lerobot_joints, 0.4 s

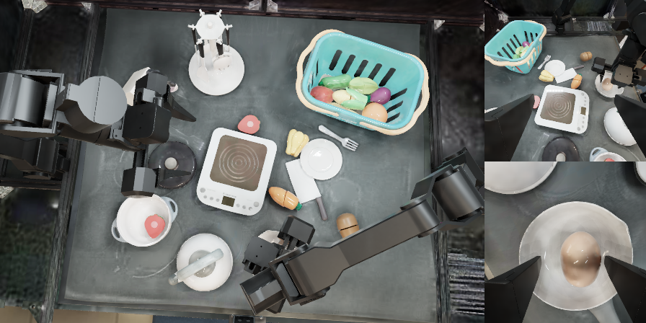R joints 27 127 102 -60 8 53, -201 -58 34, 6 16 -99, 91 -40 -1, 69. L joints 1 71 80 -48 1 0, -16 110 296, -4 -77 -64, -100 5 0, 86. Camera -169 13 908, 21 1 -98, 3 -100 0
{"right_j1.pos": 26.7, "right_j2.pos": 126.6, "right_j3.pos": 102.5, "right_j4.pos": -59.8, "right_j5.pos": 7.6, "right_j6.pos": 52.8, "right_grip.pos": 80, "left_j1.pos": 0.6, "left_j2.pos": 71.1, "left_j3.pos": 79.8, "left_j4.pos": -48.3, "left_j5.pos": 0.5, "left_j6.pos": 0.0, "left_grip.pos": 100}

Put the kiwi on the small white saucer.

{"right_j1.pos": 27.2, "right_j2.pos": 118.4, "right_j3.pos": 105.9, "right_j4.pos": -72.7, "right_j5.pos": 8.4, "right_j6.pos": 59.8, "right_grip.pos": 78, "left_j1.pos": 0.6, "left_j2.pos": 71.1, "left_j3.pos": 79.8, "left_j4.pos": -48.3, "left_j5.pos": 0.5, "left_j6.pos": 0.0, "left_grip.pos": 100}
